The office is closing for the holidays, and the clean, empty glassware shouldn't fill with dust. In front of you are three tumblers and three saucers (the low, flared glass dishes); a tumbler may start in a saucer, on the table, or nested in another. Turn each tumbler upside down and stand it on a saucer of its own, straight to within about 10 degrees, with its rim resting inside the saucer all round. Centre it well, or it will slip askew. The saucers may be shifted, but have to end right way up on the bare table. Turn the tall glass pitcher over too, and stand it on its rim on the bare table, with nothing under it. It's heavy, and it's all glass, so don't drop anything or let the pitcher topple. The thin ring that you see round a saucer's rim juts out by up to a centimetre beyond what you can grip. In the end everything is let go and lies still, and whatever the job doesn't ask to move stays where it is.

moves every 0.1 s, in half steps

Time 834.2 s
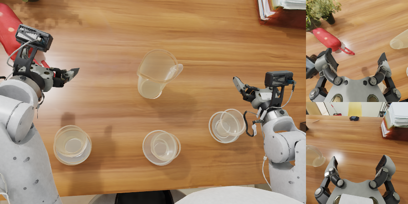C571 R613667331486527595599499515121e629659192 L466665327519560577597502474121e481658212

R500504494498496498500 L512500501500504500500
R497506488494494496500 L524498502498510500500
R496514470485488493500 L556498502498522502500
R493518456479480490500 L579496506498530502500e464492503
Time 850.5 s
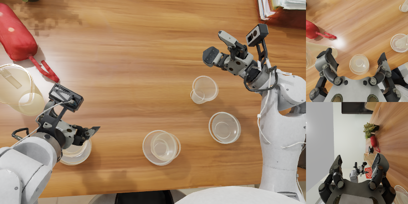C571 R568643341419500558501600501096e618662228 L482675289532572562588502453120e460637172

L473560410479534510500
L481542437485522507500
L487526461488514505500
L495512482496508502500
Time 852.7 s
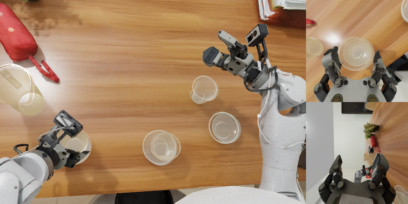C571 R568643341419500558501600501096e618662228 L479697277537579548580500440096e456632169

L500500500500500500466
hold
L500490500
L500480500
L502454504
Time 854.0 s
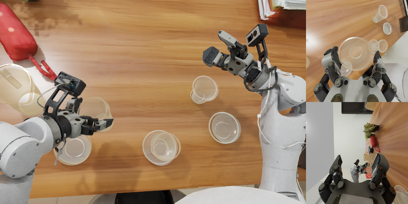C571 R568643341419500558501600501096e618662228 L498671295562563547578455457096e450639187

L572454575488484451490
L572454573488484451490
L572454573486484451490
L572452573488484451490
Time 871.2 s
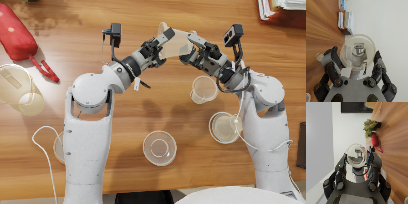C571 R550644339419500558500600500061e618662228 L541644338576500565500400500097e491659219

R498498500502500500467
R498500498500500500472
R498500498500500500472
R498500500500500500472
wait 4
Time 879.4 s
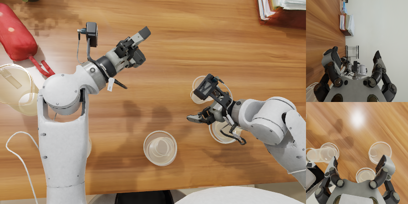C571 R573684310454579541566500575120e654650228 L526644337576500565500400500096e484658218

R568508599502544500500
R561506587502540500500
R539504561500528502500
R523500540500516502500
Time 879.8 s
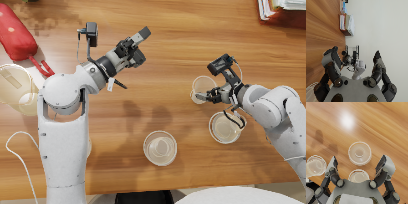C571 R584686325465579551582500557120e651651231 L526644337576500565500400500096e484658218

R510498519502506500500
R505498508
R500498502
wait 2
R498508502
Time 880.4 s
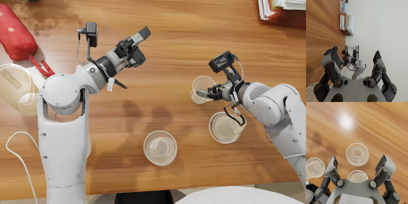C571 R585685327466578552583499555120e651651231 L526644337576500565500400500096e484658218

R498516502
R500536498
R500550498
R500556496
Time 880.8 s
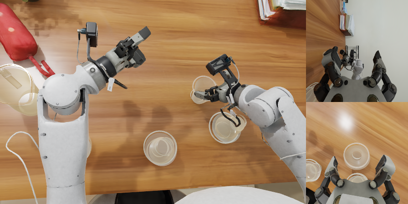C571 R585692328466578553583498555120e650652230 L526644337576500565500400500096e484658218

R498552494
R498536496
R498524496
R498510498500500500460
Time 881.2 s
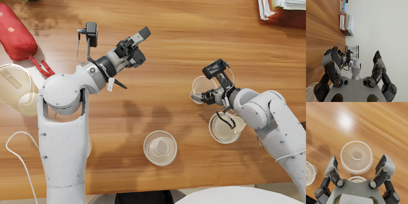C571 R585698327467578553583499555114e649652229 L526644337576500565500400500096e484658218

R498506498498500500460
R498502498498500502460
R500502498500500500465
R500502498500500500465
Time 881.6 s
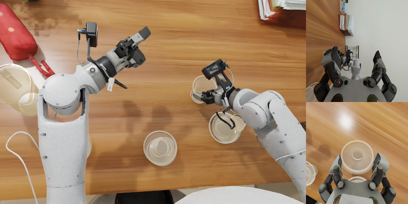C571 R584699327466578552583499555096e649652229 L526644337576500565500400500096e484658218

R500502498500500500465
R500492498
R500482498
R496456504498502506490
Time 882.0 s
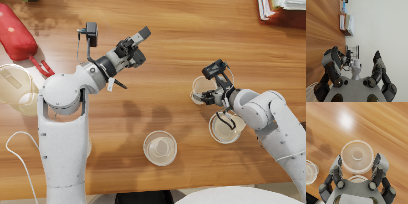C571 R584697326466579551583501555096e649652229 L526644337576500565500400500096e484658218

R495436508497504512490
R483424517496508524490
R473426518493510535490
R466430521489512543490
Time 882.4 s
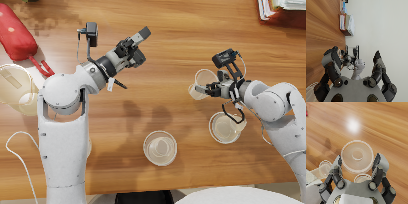C571 R580684328453574548584521550096e647653231 L526644337576500565500400500096e484658218

R464436521488514549490
R464440523486516551490
R464444521484516551490
R461442519484516551490
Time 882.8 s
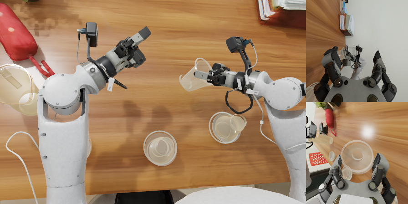C571 R572672332434558546575556537096e640656231 L526644337576500565500400500096e484658218

R461442519484516551490
R461442519486514551490
R461444519486514551490
R461444519484516551490
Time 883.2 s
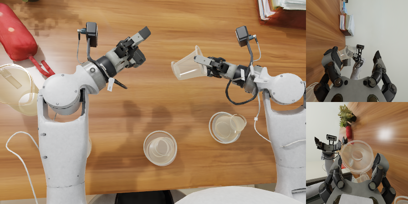C571 R564660335421537549552583522096e630659231 L526644337576500565500400500096e484658218

R461444519482516552490
R461442517484514553490
R461442517484514553490e415510489
R465450517486514547490e419506488
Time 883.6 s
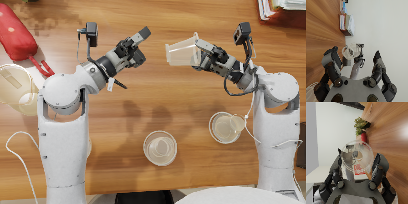C571 R557649339417513554520598507096e616662229 L526644337576500565500400500096e484658218

R467452515487512543490
R479466510490508531490
R486478505493504519490
R494490502497502508490
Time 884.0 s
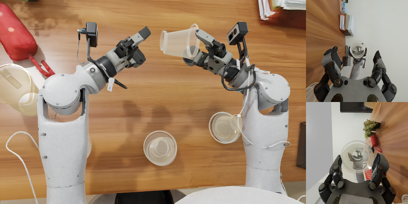C571 R553644340418501558502600500096e607662228 L526644337576500565500400500096e484658218

R498496502
hold
R502496502
R500496502
R500496502
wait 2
L510500501
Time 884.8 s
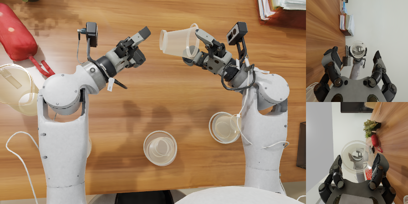C571 R553644340418501558501600500096e606662227 L526644337576500565500400500096e485658218

L520500500
L544498501
L560498501
L566498499
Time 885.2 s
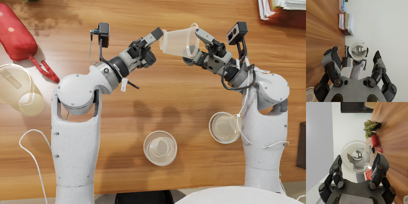C571 R553643340418500558501600500096e606662228 L535644337576500565500400499096e488659218

L562498499
L544498501
L526498500
L510500501498500500460
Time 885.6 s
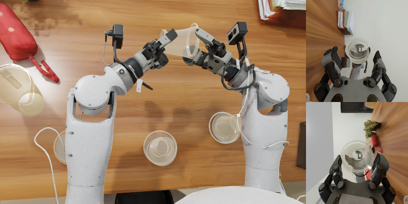C571 R553643340418500558501600500096e606662228 L542644337576500565500400500090e492659218

L504500502500500500460
L500498502500500500460
L500500502500500500466
L500502500498500500471
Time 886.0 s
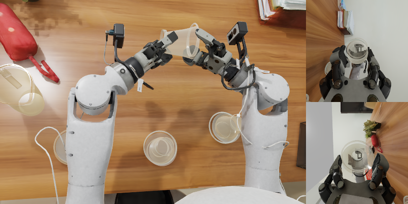C571 R553644341419501558501600500096e606662228 L543643337576500565500400499060e492659218

L500502500498500500471
L500502500500500500471
hold
hold
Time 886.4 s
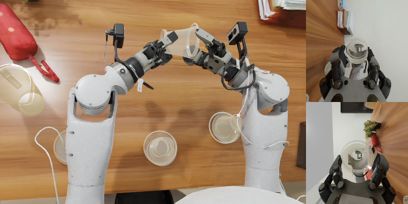C571 R553644341419501558501600500096e606662228 L543643337576500565500400499060e492659218

hold
hold
R500498498500500500526
R500498498500500500526
R500500500502500500521
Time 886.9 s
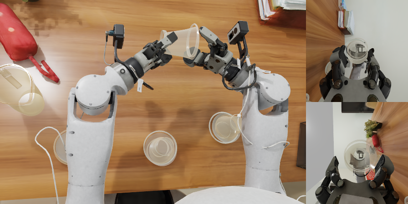C571 R553642340418499558500600501118e606662228 L543644337576500565500400500060e492659218

R500508502500500498505
R500510500
R502506500
hold
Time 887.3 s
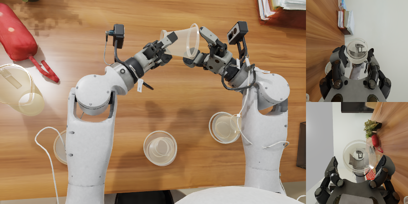C571 R553643340418500558501600501120e607662228 L543644337576500565500400500060e492659218

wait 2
R516502501 L494500500
R530502502 L488500499
R556500504 L471506490500502506490
R572500502 L460512481503506512490
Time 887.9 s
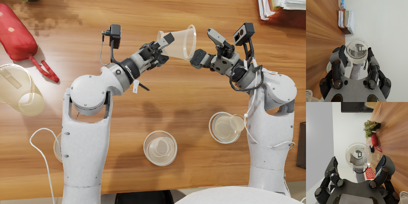C571 R560643340418500557500600501120e610662228 L539644336577501564503400499060e489659217

R565498505500502500475 L445522466510510525490
R546498502500502500475 L438530451513514535490
R524498502500502500484 L433538441515516541490
R510498501 L435542435518520545490
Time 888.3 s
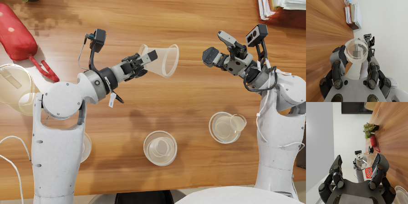C571 R568643341419500558501600500096e613662228 L527650325582515555526405486060e475656212

L435544433516520547490
L433542433516518547490
L433542433516518545490
L433542433516520545490
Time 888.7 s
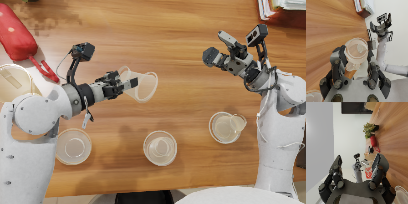C571 R568643340419500558501600500096e613662228 L514658311581535546552421469060e461651204

L433542433516520547490
L433542433516518547490
L432542431516520545490
L432542431516520545490
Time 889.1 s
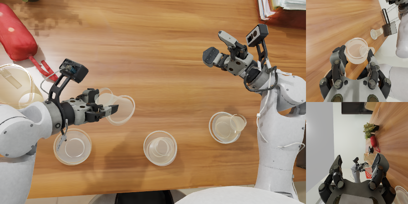C571 R568643341419500558501600500096e613662228 L501666297573555540568447450060e452643194

L432542431516518547490
L434540431516518545490e479448431
L434538431516518545490e490452429
L432542429516520545490
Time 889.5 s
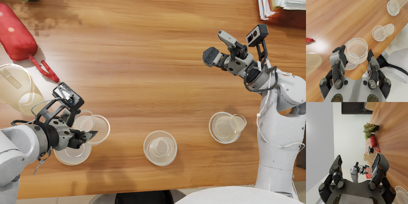C571 R568643341419500558500600500096e613662228 L488675283557573539572479434060e449634180

L443546438515516537490
L450552448511512533490
L467554464508508521490e519482460
L480554479505504512490e504482478
